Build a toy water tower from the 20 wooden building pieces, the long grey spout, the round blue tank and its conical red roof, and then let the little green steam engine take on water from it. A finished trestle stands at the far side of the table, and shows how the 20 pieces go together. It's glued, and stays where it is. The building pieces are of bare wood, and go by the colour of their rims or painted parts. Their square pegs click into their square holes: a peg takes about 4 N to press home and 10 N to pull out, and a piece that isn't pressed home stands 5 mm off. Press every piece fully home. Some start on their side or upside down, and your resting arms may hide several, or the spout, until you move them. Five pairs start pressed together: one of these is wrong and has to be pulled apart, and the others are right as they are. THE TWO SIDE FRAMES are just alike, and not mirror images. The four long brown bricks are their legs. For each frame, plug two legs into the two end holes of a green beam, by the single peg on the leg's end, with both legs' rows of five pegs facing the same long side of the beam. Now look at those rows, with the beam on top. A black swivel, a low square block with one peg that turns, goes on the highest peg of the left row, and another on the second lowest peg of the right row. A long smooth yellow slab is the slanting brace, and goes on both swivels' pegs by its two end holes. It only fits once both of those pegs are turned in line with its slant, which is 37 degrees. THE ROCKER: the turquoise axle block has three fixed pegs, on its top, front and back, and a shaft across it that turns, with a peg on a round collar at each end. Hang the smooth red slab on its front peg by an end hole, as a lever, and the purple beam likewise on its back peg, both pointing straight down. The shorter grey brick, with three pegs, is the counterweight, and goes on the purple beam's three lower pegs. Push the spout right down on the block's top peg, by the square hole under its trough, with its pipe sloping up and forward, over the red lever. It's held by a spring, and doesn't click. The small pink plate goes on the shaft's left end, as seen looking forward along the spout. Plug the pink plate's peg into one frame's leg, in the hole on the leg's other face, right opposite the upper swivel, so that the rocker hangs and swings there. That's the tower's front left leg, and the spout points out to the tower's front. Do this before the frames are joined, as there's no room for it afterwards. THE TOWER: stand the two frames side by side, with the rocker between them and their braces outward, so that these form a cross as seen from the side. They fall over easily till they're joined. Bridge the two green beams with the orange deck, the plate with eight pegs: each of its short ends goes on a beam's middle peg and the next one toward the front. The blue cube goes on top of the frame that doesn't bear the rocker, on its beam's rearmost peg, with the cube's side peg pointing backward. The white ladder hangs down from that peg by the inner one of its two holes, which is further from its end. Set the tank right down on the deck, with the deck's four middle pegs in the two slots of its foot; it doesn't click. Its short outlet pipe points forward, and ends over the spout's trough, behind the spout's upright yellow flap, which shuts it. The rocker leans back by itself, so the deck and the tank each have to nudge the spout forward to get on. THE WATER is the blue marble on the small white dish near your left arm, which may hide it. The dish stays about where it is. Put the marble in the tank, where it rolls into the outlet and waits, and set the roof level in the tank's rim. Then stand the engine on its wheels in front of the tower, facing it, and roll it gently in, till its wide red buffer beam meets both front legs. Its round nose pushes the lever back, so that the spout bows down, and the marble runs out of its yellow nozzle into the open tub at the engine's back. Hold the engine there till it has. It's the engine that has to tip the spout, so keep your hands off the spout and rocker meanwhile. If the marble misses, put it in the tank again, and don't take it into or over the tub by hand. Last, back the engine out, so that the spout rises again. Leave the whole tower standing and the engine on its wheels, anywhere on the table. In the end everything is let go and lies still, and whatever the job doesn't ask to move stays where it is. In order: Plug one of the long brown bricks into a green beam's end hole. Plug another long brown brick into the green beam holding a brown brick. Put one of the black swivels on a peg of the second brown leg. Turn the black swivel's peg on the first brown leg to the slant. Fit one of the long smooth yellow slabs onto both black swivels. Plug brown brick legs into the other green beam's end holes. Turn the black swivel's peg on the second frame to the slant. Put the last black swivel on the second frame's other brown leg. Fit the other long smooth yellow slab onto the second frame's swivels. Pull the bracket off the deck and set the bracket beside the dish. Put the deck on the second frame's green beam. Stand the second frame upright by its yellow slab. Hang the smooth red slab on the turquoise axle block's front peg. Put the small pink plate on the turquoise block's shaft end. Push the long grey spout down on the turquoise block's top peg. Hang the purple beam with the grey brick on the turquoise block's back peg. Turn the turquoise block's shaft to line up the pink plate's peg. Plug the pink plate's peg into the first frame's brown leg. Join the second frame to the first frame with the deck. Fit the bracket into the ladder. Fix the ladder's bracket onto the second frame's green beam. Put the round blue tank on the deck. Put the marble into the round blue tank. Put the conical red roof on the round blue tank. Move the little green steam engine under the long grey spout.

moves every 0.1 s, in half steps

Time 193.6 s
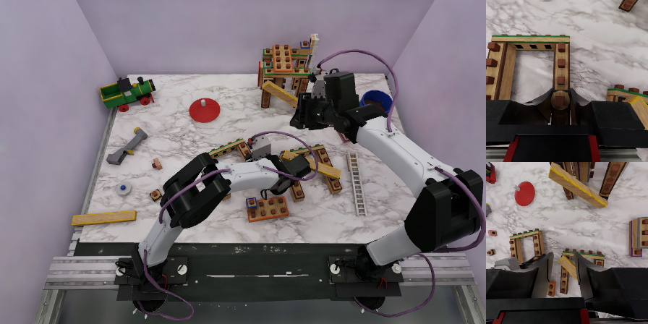C561 R543668381461564566592525530045 L509705362462553576590501544031

L504520501
L504526501504498501490
L506530499
L504532498
L503532495
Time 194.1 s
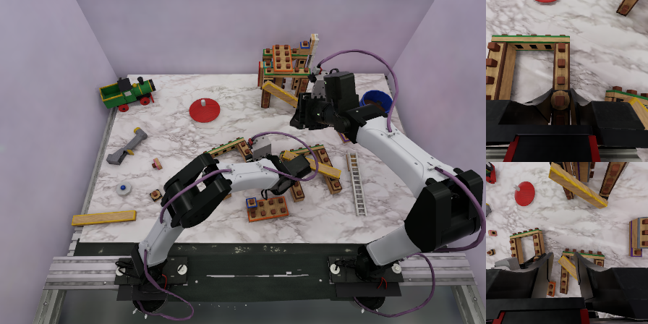C561 R543668381461564566592525530045 L510705363462551577589500545031

L502530494
L502526494
L502526494
L502526494
L502524494
L501516496
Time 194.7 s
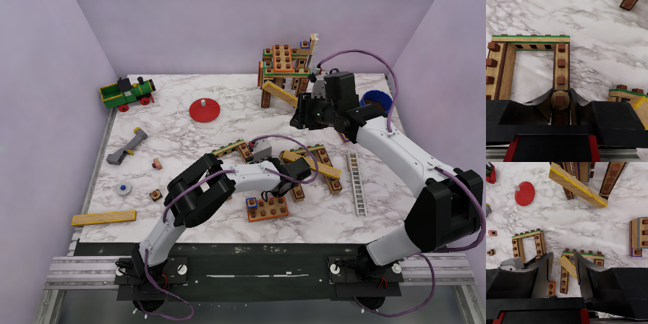C561 R543668381461564566592525530045 L510708362461550577589501545031

L501506498
L501504498
L501504498
L501504498
L501504498
L501504498
L501504498
L501504498
L501504498
L501504498
L501504498
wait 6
L501504498498500499519
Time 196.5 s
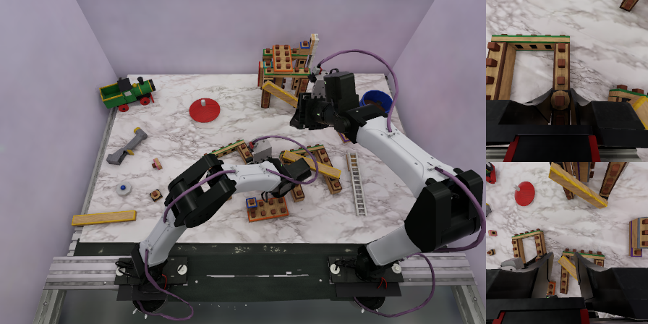C561 R543668381461564566592525530045 L510708362461550577589500545031

L501504498498500499519
L500502500498500499519
hold
hold
hold
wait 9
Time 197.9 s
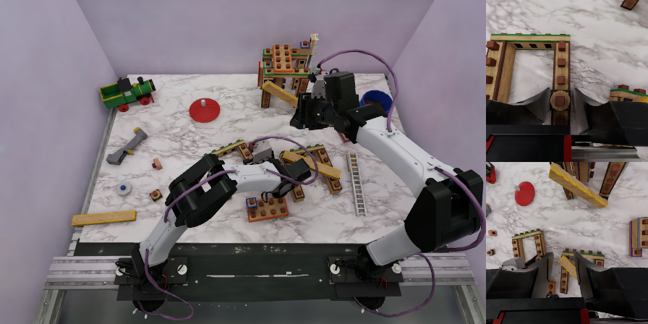C561 R543668381461564566592525530045 L510709362460550577589501545050

hold
hold
hold
hold
hold
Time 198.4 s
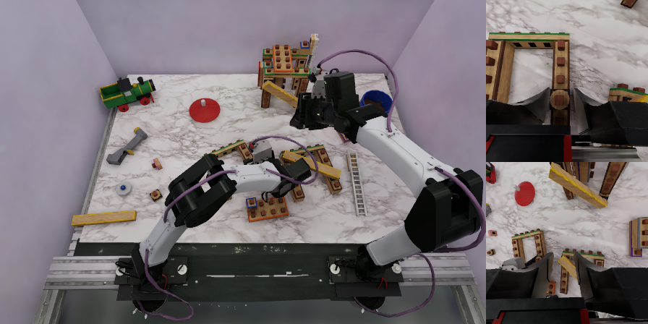C561 R543668381461564566592525530045 L510709362461551577589500545050

hold
R486504496495498497491 L507482486
R472510491490496493491 L515466469
R463514487485494490494 L519440467503500499500
R457520481482494488500 L524414468507502497500
R463526476478496486500 L518394481509502494500
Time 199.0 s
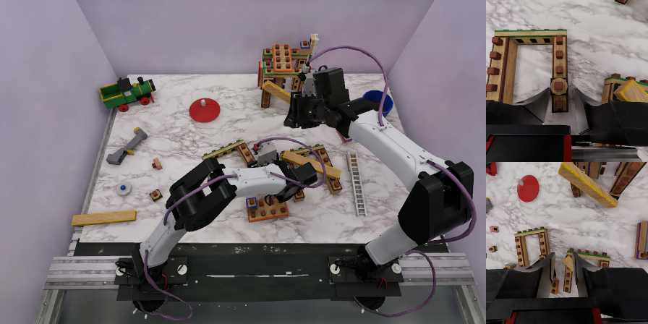C561 R536669380460569561591524533037 L514704357463552577590501543050

R469528475478498486500 L507384490512502493500
R474526473479498484500 L501382496512502493500
R476526472479498484500 L497384498512504493500
R483522475484498484500 L497404498509504497500
R486520474486498486500 L494404498510506499500
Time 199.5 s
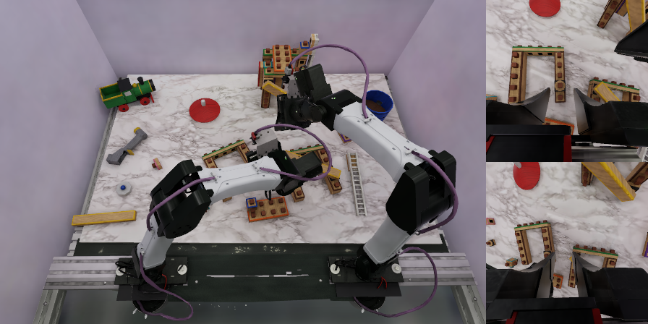C561 R530671377462577552591521534037 L514685356468552579591493541050

R489520473486498486500 L494402498510508499500
R487518477486498486500 L491398496512508501500
R485518476486498486500 L486388496514508497500
R486520474486498486500 L483382496514508497500
R487522472486498486500 L479384496514508497500
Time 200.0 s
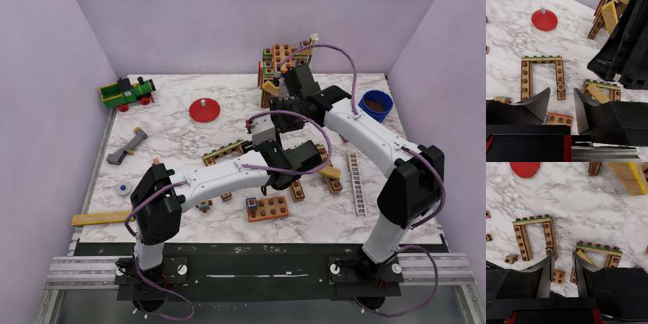C561 R526673375465582546591519536037 L512669355475551582592488536050

R494518477489500488500 L484412499512504501500
R494516477490500486500 L481416497512504501500
R492516476490500486500 L477418494513504502500
R488516475488498485500 L469406492513506502500
R493514478490500486500 L476418493513504499500
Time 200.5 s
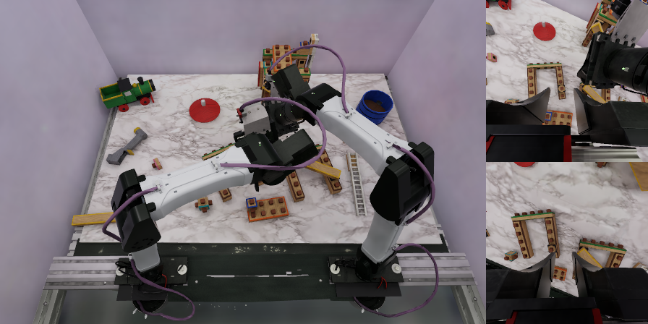C561 R522674372468585542591516537037 L509655353480548585593483531050

R495516475490500486500 L468414491514502500500
R496516473488500485500 L463416490514502500500
R493516471489498483500 L455412485513504502500
R488518468488496482500 L450452481511500502500
R488522463487496479500 L448498477506496506500
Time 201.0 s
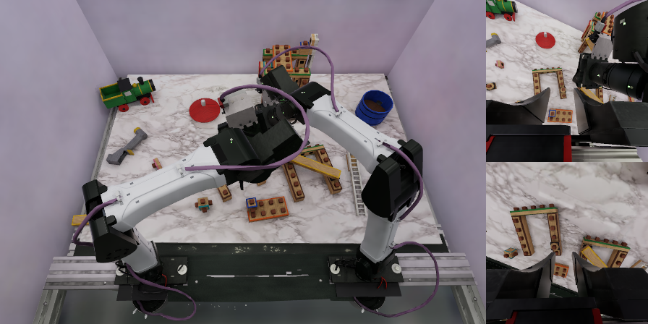C561 R519676369472589537591513539037 L502642350485546588594478528050

R495520468488498482500 L461532483501494510500
R497518469488498482500 L478568490498492513500
R501516469489498481500 L491578496498488511500
R499516468489498481500 L495590497498488511500
R502514472491498484500 L502562501502488504500
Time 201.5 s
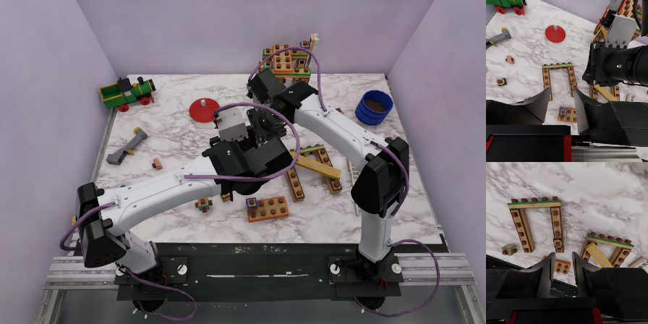C561 R516677366476592532590509542037 L496653346480549585594486531050

R504516469489498483500 L502568501502488504500
R505516470491498482500 L497574501502488504500
R501516469492498480500 L492590497500486507500
R502516472492498483500 L497570501501490506500
R503520471492498483500 L496568499502488504500
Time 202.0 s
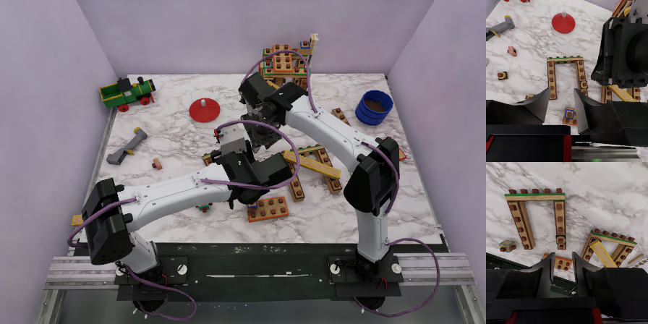C561 R513679362480594528589506544037 L493668344472551581593493536050

R504522472492498483500 L489570495502488504500
R504522472492498480500 L482578491501488506500
R503520473492498483500 L487568494503490507500
R507522478494498484500 L489558495504490505500
R512524482496500488500 L491546496505492503500
